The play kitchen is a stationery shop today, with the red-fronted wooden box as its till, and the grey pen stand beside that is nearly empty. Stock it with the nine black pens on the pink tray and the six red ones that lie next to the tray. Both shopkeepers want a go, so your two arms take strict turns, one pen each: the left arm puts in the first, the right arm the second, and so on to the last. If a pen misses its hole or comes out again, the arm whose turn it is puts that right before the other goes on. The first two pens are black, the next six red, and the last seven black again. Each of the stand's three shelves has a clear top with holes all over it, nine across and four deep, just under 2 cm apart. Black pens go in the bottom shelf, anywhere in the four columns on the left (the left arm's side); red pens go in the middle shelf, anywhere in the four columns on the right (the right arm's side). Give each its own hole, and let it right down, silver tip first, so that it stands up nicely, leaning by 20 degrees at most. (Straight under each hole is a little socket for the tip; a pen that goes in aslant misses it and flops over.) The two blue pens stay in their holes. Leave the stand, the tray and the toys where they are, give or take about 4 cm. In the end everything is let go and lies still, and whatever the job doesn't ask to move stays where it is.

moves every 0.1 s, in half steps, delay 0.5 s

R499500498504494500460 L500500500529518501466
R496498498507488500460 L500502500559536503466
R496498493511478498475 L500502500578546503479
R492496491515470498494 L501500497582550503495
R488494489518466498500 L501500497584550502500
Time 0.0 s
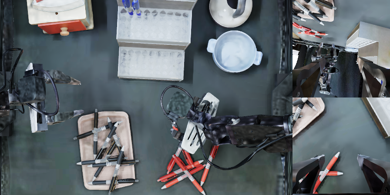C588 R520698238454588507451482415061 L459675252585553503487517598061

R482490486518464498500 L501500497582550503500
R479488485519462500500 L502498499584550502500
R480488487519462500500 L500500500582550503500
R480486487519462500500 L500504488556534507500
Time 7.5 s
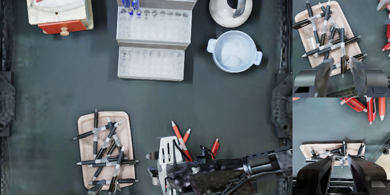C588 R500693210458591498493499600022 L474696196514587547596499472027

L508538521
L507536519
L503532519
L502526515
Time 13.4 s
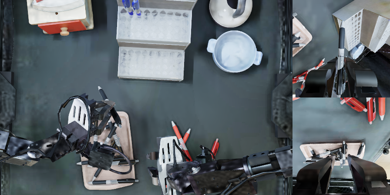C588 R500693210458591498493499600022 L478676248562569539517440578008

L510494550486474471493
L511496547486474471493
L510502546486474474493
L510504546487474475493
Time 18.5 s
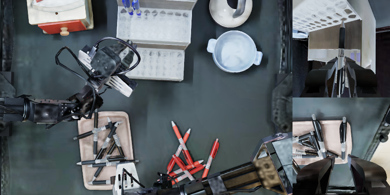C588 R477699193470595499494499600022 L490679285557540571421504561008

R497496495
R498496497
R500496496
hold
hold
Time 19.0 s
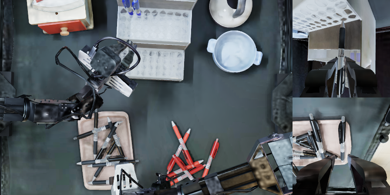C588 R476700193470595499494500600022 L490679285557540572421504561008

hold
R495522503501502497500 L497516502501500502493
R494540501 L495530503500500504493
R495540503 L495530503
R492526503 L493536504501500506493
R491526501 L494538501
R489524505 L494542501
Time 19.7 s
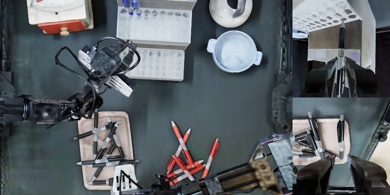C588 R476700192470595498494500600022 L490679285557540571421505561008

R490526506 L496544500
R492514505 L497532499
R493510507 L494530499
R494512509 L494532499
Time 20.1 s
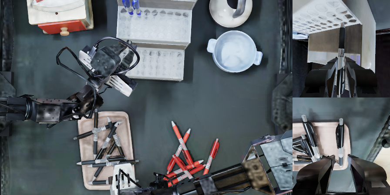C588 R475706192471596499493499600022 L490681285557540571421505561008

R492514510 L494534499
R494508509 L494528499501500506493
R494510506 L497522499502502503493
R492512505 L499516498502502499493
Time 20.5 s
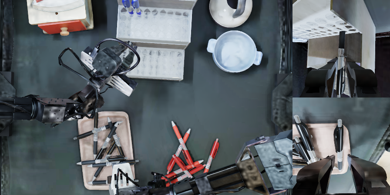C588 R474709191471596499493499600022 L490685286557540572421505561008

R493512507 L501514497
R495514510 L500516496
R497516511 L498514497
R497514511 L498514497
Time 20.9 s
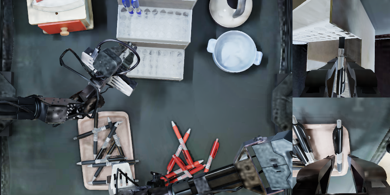C588 R474711191471596498493500600022 L490688286557540572421505561008

R500514512 L498514497
R500514512 L498514497
R500514512 L497512495
R500514512 L496506498
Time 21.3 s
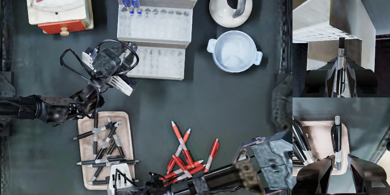C588 R473711190470595498493500600022 L490688286558539572421506561008

R500514512 L500502496
R503516512 L502502496
R503514512
R503514512502502499478 L501500497500500500514
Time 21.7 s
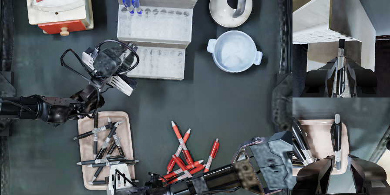C588 R472711190470595498493500600022 L490689286558539572421505561008

R503512512502502499478 L501500497500500500507
R503512512503502498490
R506512510502502496491
R507514512502502496491
R506512510
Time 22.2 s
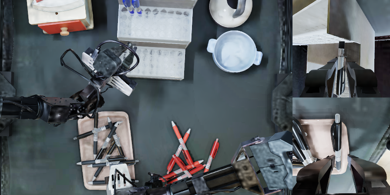C588 R472711190469595497493501600010 L490690286557540572421505561010

R505512511
R505510511 L491500486
R505512511 L482498476
R505498511 L466490457495500503500
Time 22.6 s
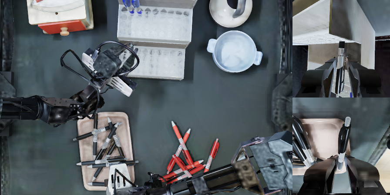C588 R472711190469595498493500600010 L490690286558540572421505561015

R505486511 L456476441490502506500
R504464510 L441444440481502512500
R504444510 L434418444475502516500
R498444504 L449428461479500511500
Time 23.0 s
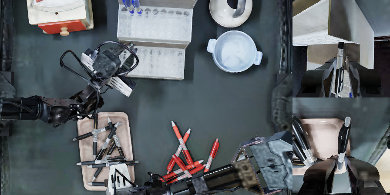C588 R472711190469595498493500600010 L489690285557540572420504560015

R490448499497500507491 L467454474483498506500
R488462496497500507491 L482474483488500503500
R489466497497500507491 L492476484491502501500
R488466496497500507491 L498476485
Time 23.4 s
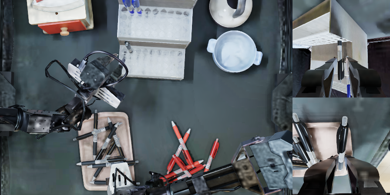C588 R473711192472596500494498600009 L480685277553548569420502560015

R491468496497500507491 L500476486496502500500
R492476498 L501474487
R492480498 L503474489494502499500
R497492499 L504476488
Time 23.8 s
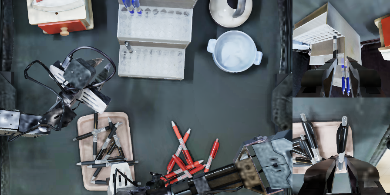C588 R474708192473596500494498600009 L473677273549558565419503559015

R498496501 L508482490
L511486491
L512486493
L514486491
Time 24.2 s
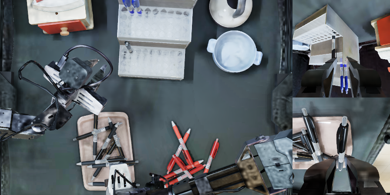C588 R473705192471596499494499600009 L471675273548561564419502558015

L514486491
L514486491
L510490494
L505494497
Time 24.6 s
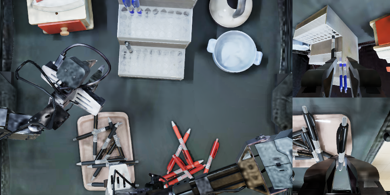C588 R472704192470596499494499600009 L470674272547562563419503558015

L503496498
hold
hold
hold
hold
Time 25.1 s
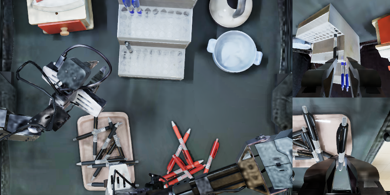C588 R472704192470596499494499600009 L471673271549561562419504559015

R500488500500510500491 L495498496501506502500
R501478502499520498491 L491498489500514504500
R503472505499534498491 L480498479500526504500
R504470507500540500491 L469504470500532507500
R506468506501542502491 L463502464499538510500
R509470504501542502491 L458506460497540511500
R512470504501542502491 L458506460497540511500
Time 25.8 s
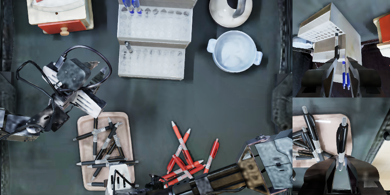C588 R472703192471596500500500600009 L472671270552561560422504562015

R511468507500542504491 L458506460497540511500
R511470510501544506491 L458508456497542511500
R510470512501544506491 L457506454495542510500
R514472515503542508491 L458508456495540510500
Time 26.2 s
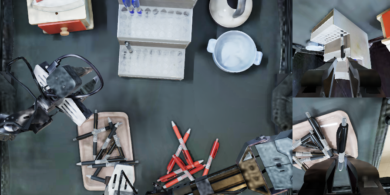C588 R473699196472596507524500597009 L468669265560562550436501577015

R514472515501542509491 L457510458493538511500
R517476520501542509491 L457510458493538511500
R521482522503542508491 L458510460493536511500
R522486524504542510491 L460508459493536511500
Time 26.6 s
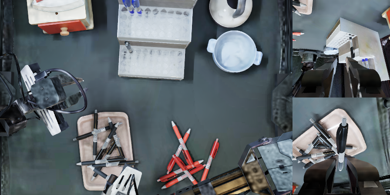C588 R474694199473595516551500586009 L462667258569565532459498591015

R521486529504542510491 L459508457492536514500
R523488528504540510491 L460506459491536513500
R524488530503542512491 L460508459491536513500
R524490535503542512491 L465504459491536513500
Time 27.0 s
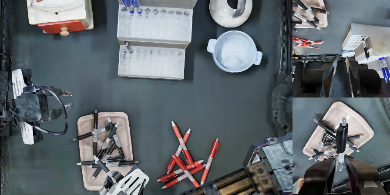C588 R476688204473593524575505566009 L454665248571569509491496600015

R523488537504542514491 L466502457491536513500
R524492542504542514491 L470498460491532513500
R522492543505540516491 L475494464490530511500
R522492546505540516491 L482496471492524510500
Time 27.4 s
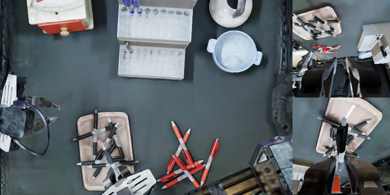C588 R478685209473591532588510546009 L447665242568573493515495599015

R521492548503542517491 L486496478493518507500
R522494550504542518491 L496498486493508504500
R522494550504540518491 L502498492493502504500
R522496550506540520491 L505500497495498503500
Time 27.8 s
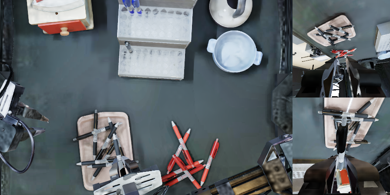C588 R481682215474588539596519522009 L440665235559577476540497592015

R522496550505540523491 L506500499495496503500
R523498552505538523491 L507500500494496501500
R521498553505538523491 L506502499495496503500
R521502553505538523491 L504504500
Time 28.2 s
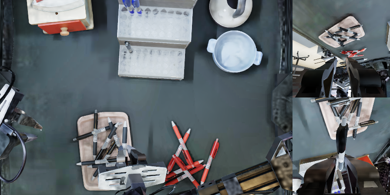C588 R485680223475584547595530497009 L437664232554578469551500586015

R520500551506538525491 L503502498
R520500551507536526491
R519500552507534526491
R517500550505534527491
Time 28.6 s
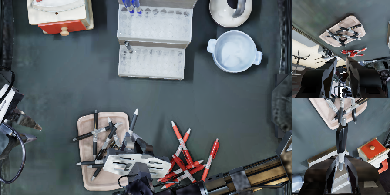C588 R489678233475579556585546473009 L437663231553578468551501586015

R520502551505534527491
R520502551506534529491
R519504549507532531491
R517504550506532532491
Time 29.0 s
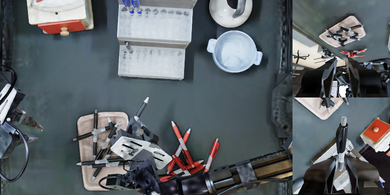C588 R491676240476575562570558458009 L438664231553578468550502587015

R516504549506530532491
R516506549506530532491
R516506549506530532491
R514506545507528533491
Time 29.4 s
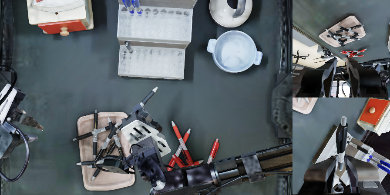C588 R494675249476569569547570446009 L438664231553578468550502587015

R515506543507526533491
R515506543507526533491
R512506542506524536491
R512508542506524536491
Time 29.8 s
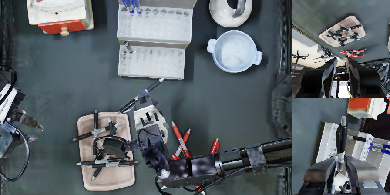C588 R497674257476562575516578440009 L438664231553578468550502587015

R510508539506522536491
R511510536506522536491
R508510535506522536491
R507508533505520537491
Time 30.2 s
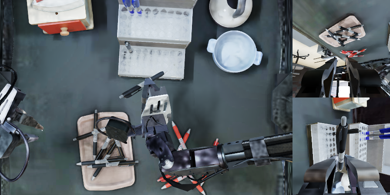C588 R499674265476555580487580441009 L438664231553578468550502587015

R507510531506518536491
R506510520505512523491
R503512517506510520491
R503512517505510523491
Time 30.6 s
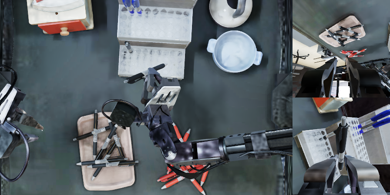C588 R500674270475549584462575445009 L438664231553578468550502587015

R504514518505510523491
R504516518505510523491
R502518518505512527491
R502520515505510523491
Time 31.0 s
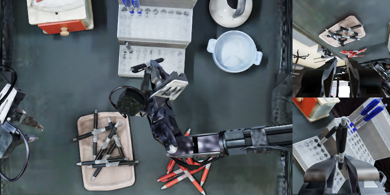C588 R501673274475543587442565451009 L438664231553578468550502587015

R503522512505508516491
R503520508504504507491
R503520505
R503520505
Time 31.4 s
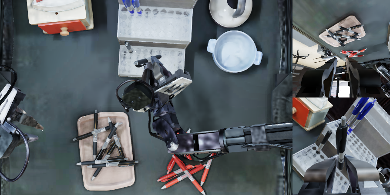C588 R501673277473538589428553456009 L438664231553578468550502587015

R505520504504500495491
R504520502
R504520502
R504514502
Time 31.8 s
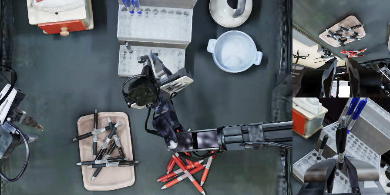C588 R501673278473535590420544459009 L438664231553578468550502587015

R501508502
R500504500
hold
hold
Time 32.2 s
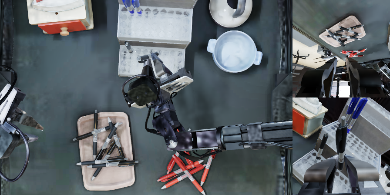C588 R501674279474534590421545460009 L438664231553578468550502587015

hold
R498500504495502508491
R496502509492504514491
R493502519488508522491
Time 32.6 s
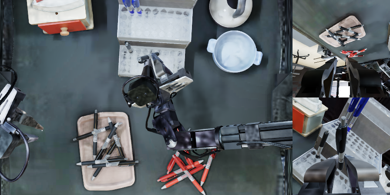C588 R501675279474533591421546460009 L438664231553578468550502587015

R492504524484512527491
R490506525483514530491
R487508520482512528491
R486504511487506520491
R489504509488506519491
R491506508488508519491
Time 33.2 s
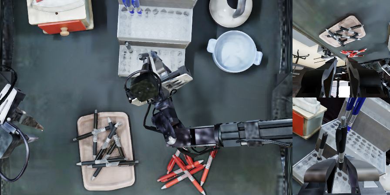C588 R501677281474536590415535461009 L438664231553578468550502587015

R490508506487508520491
R491508508488508522491
R490508504488508522491
R493504500491504513491
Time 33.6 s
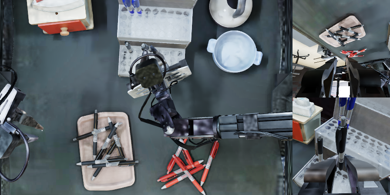C588 R500678284474540588409521464009 L438664231553578468550502587015

R496500500496502505491
R496498500
R496498500
R496498500
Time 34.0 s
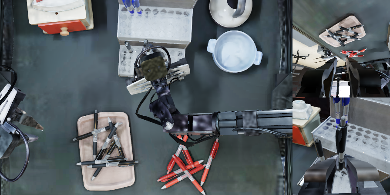C588 R499681285474543586405505468009 L438664231553578468550502587015

R496496500
R496496500
R497496502
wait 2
R500512500501498497491
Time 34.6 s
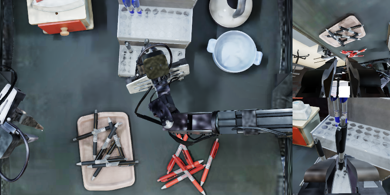C588 R499681285474544586405504469009 L438664231553578468550502587015

R503530501
R502534499
R506534501
R507534500
R507530503
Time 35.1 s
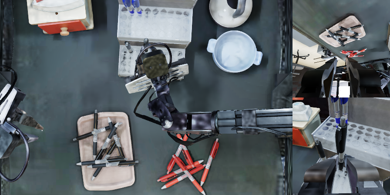C588 R498681285473544586405503469009 L438664231553578468550502587015

R507524503
R508522502
R507520500
R508522502501500494491
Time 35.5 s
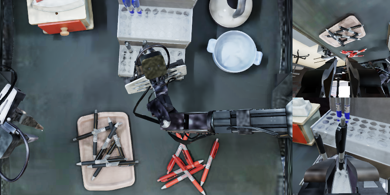C588 R498686285473544586405503469009 L438664231553578468550502587015

R508520502
R506516501500500500491
R503510501
R504510500
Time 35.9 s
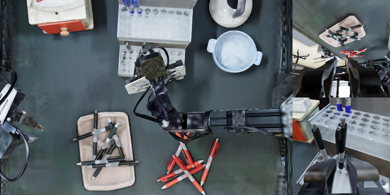C588 R497689285473544586405503469009 L438664231553578468550502587015

R504506500
R506504499
R504504500
R506504499
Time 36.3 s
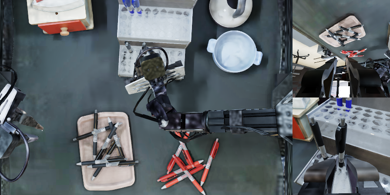C588 R497691285473544586405503469009 L438664231553578468550502587015

R506504499
R504502500
hold
hold
hold
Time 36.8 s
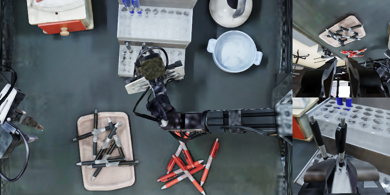C588 R498692285473544586405503469009 L438664231553578468550502587015

hold
R501498502499500503514 L500500500499500498513
R500498500501500502507 L501500502500500500513
L500502500500500500507
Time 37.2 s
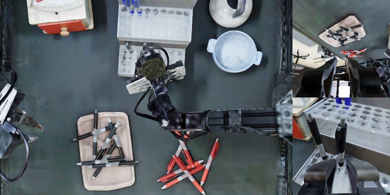C588 R498692285474544586405504469009 L438664231553578468550502587015

hold
hold
hold
hold
R503500486
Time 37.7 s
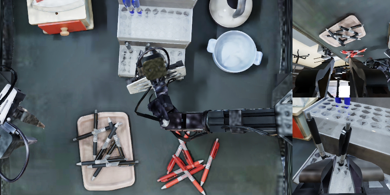C588 R498692286473544586405503469017 L438664231553578468550502587026

R505498471
R520496449494500499500
R531492433488498496500
R544484430485498495500 L498500501485478510500
R553482434485498495500 L500502500467456519500
R557482441485498495500 L498502501460446523500
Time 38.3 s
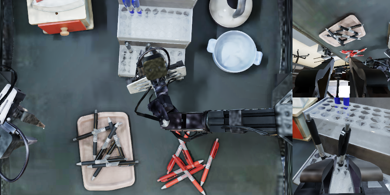C588 R499692285474543586405503470016 L438663231553578468550502587026

R559480444487498494500 L499502503458442524500
R563478446487500494500 L499502503458440527500
R561478447489498493500 L498504501459442526500
R564480448487498491500 L499504503459442526500
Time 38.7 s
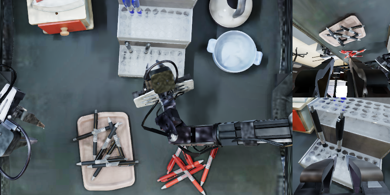C588 R504690275474549583405502469016 L438663231553578467543509590026

R565478450489498493500 L499504503459442526500
R565480452489498493500 L499502503459444526500
R565480452489498493500 L498504504459442526500
R565480452486498492500 L498504504459440526500
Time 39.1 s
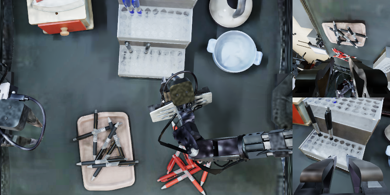C588 R514685266475556579405501469016 L438663231554577466505537593026

R562480452487498491500 L499504503461444524500
R563482451485498491500 L512504500474462519500
R565484450482498490500 L524506497487476513500
R544492465487498491500 L547508489490478514500
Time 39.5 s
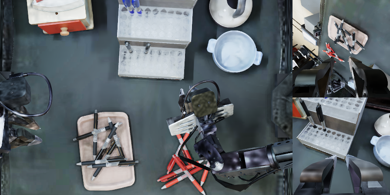C588 R526679257476563574405500469016 L439663231554576465461560570026

R522502482496498493500 L568504481490478514500
R506510494501498494500 L578508477492478514500
R503512498501498494500 L581512478492478514500
R502512496501498494500 L572510479494482509500
